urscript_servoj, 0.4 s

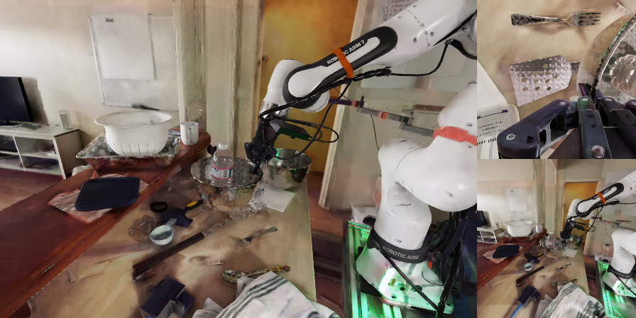R joints 19 -29 -29 -154 2 138 24, 418 -20 206, 18 25 -95, 53 79 31, 8. Camera 208 626 522, 35 -86 -38, -92 -40 4
servoj([0.3353, -0.5108, -0.5123, -2.6922, 0.0326, 2.4028, 0.4194])
rq_move(233)

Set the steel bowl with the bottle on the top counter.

servoj([0.3050, -0.5152, -0.4768, -2.6738, 0.0121, 2.3529, 0.4669])
rq_move(255)
